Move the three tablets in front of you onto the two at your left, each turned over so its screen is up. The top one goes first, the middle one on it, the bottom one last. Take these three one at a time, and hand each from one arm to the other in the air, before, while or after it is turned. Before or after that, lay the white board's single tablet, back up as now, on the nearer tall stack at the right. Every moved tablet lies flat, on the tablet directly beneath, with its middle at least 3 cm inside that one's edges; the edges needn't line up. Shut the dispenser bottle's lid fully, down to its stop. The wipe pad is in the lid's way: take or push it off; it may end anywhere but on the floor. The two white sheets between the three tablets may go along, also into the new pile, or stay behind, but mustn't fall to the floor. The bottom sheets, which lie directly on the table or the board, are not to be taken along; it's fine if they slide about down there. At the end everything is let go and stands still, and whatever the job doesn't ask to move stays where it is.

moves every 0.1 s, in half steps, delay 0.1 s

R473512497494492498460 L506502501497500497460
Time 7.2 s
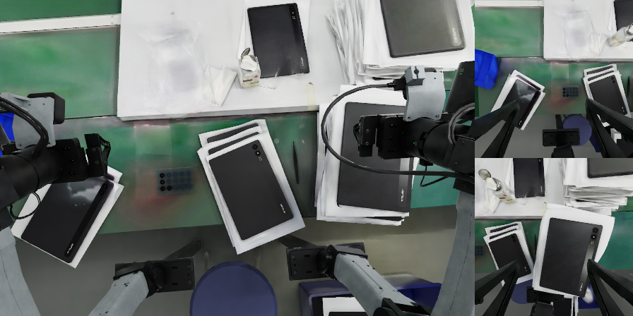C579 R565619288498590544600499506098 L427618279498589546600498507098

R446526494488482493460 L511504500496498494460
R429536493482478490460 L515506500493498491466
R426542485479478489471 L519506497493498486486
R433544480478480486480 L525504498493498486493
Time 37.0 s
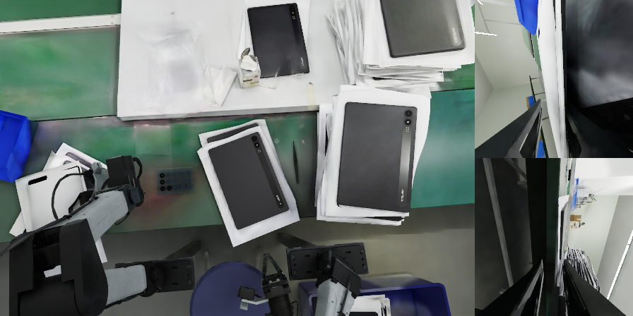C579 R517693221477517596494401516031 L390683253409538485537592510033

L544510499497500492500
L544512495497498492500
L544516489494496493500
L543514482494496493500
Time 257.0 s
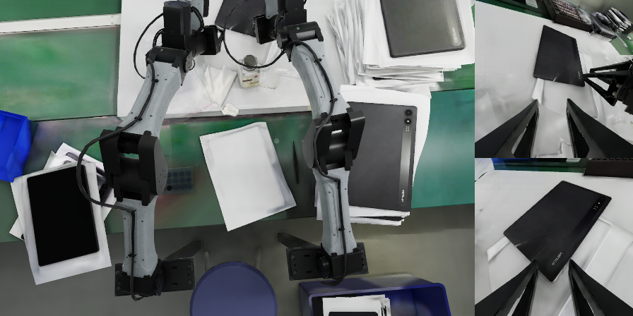C579 R516674386468568566593508536045 L484668374543559569590463475042

R505504493496498494500 L491460496507500503500
R505502493 L491460496507500503500
R504500495 L491460496507500503500
R503500497 L491464496506500502500
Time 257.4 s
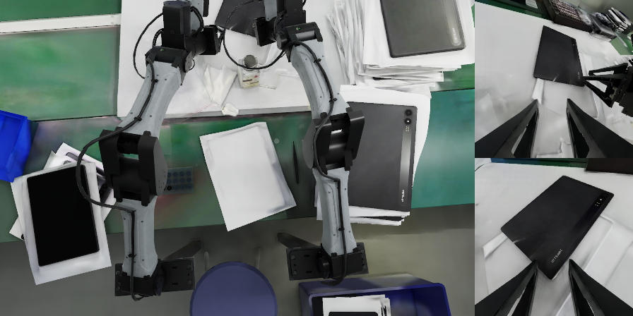C579 R516675385469569565593507537045 L483667374543558569590464475042

R503498497 L492476499
R503498497 L494496498
R503500497 L498510499
R503502497 L499512497
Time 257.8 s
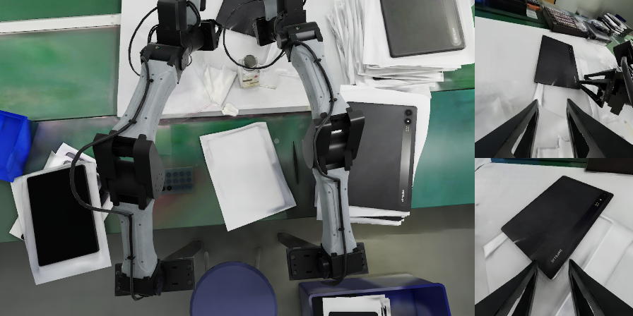C579 R516674385469569565593507537045 L482661374543556571590465474042

R503502497 L501512498
R503502497 L500510500
R503500497 L500510500
R503502497 L500510500
L500510500
L500508500
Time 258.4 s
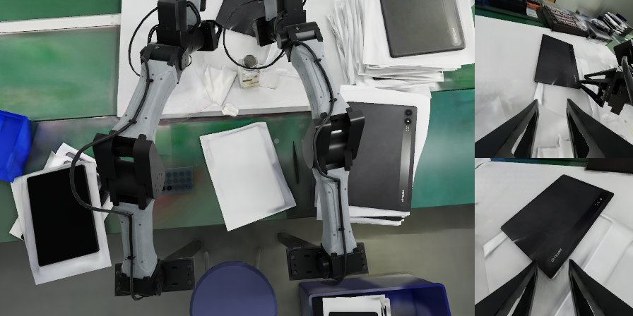C579 R517675385469569565593507537045 L482662373542556571590465474042

L500508500
L500508500
L500508500
L500508500
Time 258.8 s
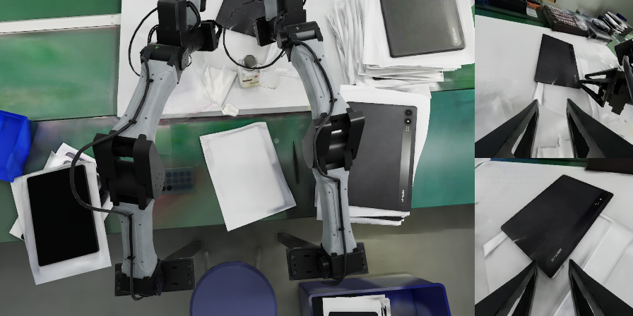C579 R517674385469570565593507537045 L482662373542557571590465474042

L500508500
L500508500
L500508500
L500508500
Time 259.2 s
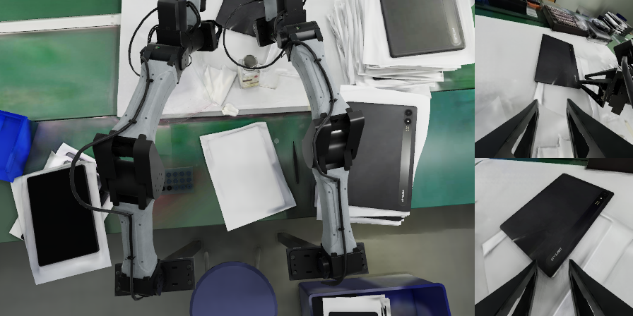C579 R517675385469570564593506537045 L482662373542557571590465474042

L500508500
L500508500
R507506505 L500508500
R512516507 L500508500
R512524507 L500508500
R510528507 L500506500
R510532507 L500508500
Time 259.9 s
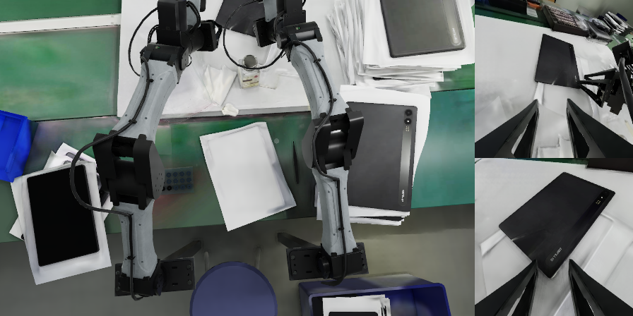C579 R517675385469570564593506537045 L482662373542557571590465474042

R509538504 L500506500
R512554497494500499500 L500506500
R516566489488500497500 L500506500
R515554491490500498500 L500506500
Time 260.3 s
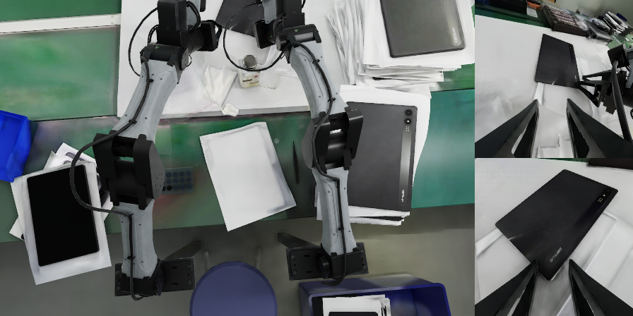C579 R517679385470571564592506538045 L482662373542557571590465474042

R514558488488502497500 L500506500
R515566485486502498500 L500506500
R516572483484502497500 L500506500
R516572483484502497500 L500506500
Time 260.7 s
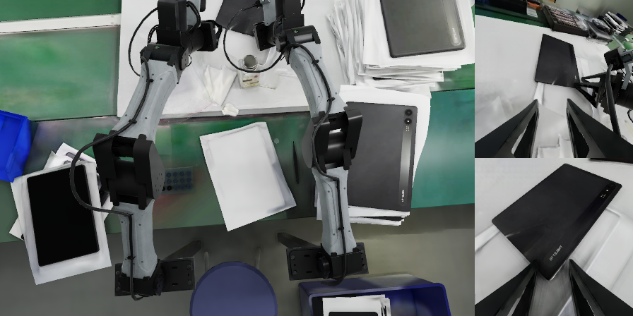C579 R517679385470571564592505538045 L482662373542557571590465474042

R518578479482502497500 L500506500
R518582477480502496500 L500506500
R519588476478502495500 L500506500
R521594472476502494500 L502506501
R522598470476502494500 L500506500
R521602468474502495500 L500506500
R521602468474502495500 L502506501
R521602466472502494500 L500506500
R521602466472502494500 L500506500
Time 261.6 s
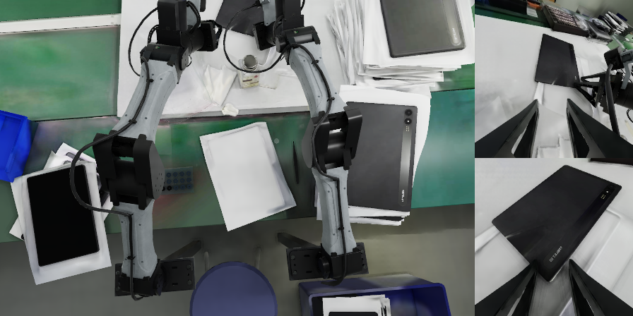C579 R517679385469570564592505538045 L482662373542557571590465474042

R521602466472502494500 L502506501
R523600466472502494500 L500506500
R521602466472502494500 L500504500
R521602466472502494500 L500506500
R521602466473502493500 L500506500
R521600466472502494500 L502506501
R521602466472502494500 L502506501
R521602466472502494500 L500506500
R521602466472502494500 L500506500
R521600466472502494500 L502506501
R521602466472502494500 L502506501
R521602466472502494500 L500506500
R523600466472502494500 L502506501
R521602466472502494500 L502506501
R521602466472502494500 L502506501
R521602466472502494500 L500506500
R521600466472502494500 L502506501
R523602466472502494500 L500504500
R521600466475502493500 L500506500
R521600466475502493500 L502504501
R521600466473502493500 L500506500
R522598464470504494500 L500506500
R522596464470504494500 L500504500
R522596464470504494500 L500504500
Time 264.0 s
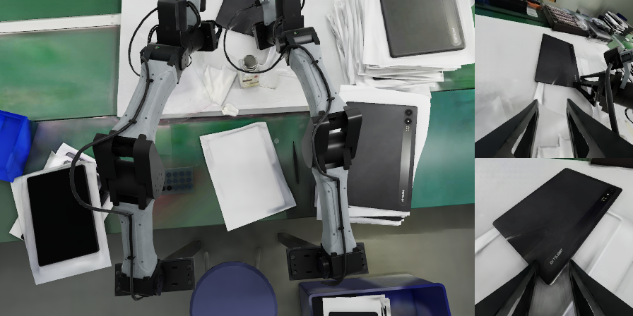C579 R516679386468569565592506539045 L482662373542557571590465474042

R522596464470504494500 L500506500
R522596464472504494500 L502506501
R521602457468502493500 L502506501
R519608451466502492500 L502504501
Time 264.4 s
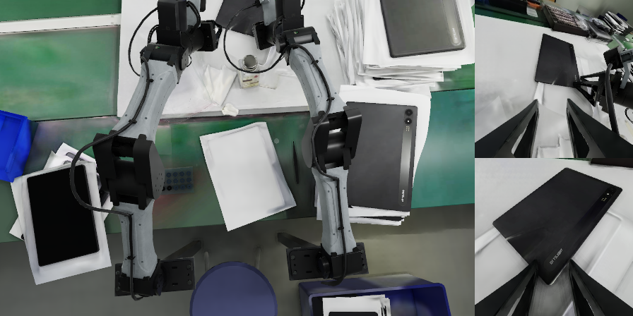C579 R516679386468569565592506539045 L482662373542557571590465474042

R519612447464500493500 L500506500
R516618442462500492500 L502504501
R519616436460498491500 L502504501
R519614430458494491500 L502504501
R522610424456492490500 L502504501
R522608418455490489500 L502504501
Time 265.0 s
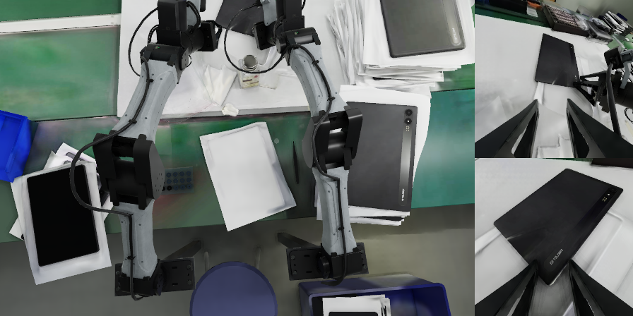C579 R516680386467568565591506540045 L482662373542557571590465474042

R523608412453488488505 L500504500
R524606408452488486505 L502504501
R523602406452488486505 L502504501
R521602402450488485500 L500504500
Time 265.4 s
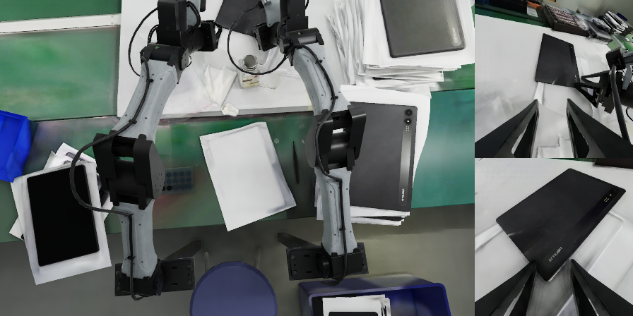C579 R517680385464568564590506544050 L482662373542557571590465474042

R521600400450488485500 L502504501
R520592404451490487500 L502504501
R523590401449492491500 L502504501
R524588399448492490500 L502504501
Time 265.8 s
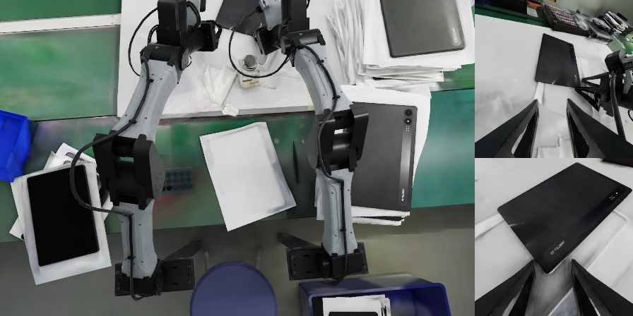C579 R518681382463570561587502550052 L482662373542557571590465474042

R522588403447496492500 L502504501
R521588407449498491500 L500504500
R519586410449500493500
R519586410449502493500 L502504501
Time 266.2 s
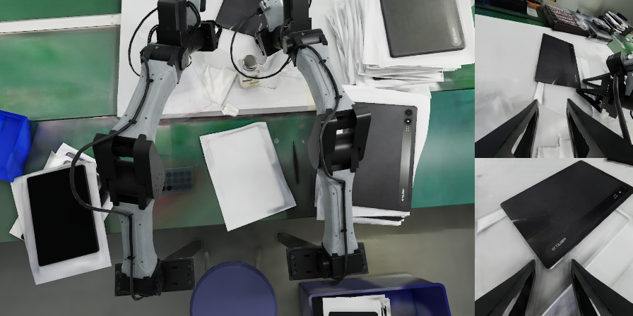C579 R518681381462571559585502552052 L482662373542557571590465474042

R500500500500500500500
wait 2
R502506496
R502506496 L500504500
R502506496
R502506496
R502504496
R502504496
R502504496
R502504496
R502506496
R502504496
R502506496
R502504496
R502504496
R502504496
R502506496
R502504496
R502504496
R500504496
R502504496
R502504496
R502504496
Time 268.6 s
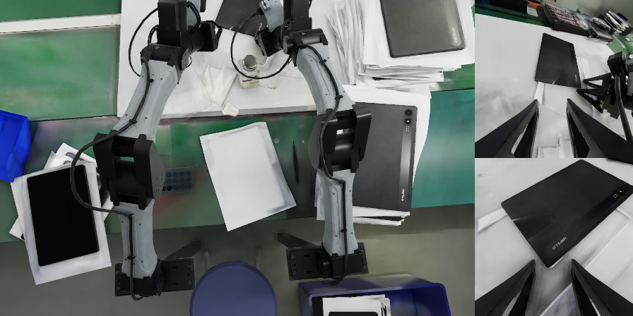C579 R518681381462571559585502552052 L482662373542557571590465474042

R502504496
R502504496
R502504496
R502504496
R502504496
R501514492
R504528486
R503540482
R505550478
R505560474494500499500
R505572469490500498500
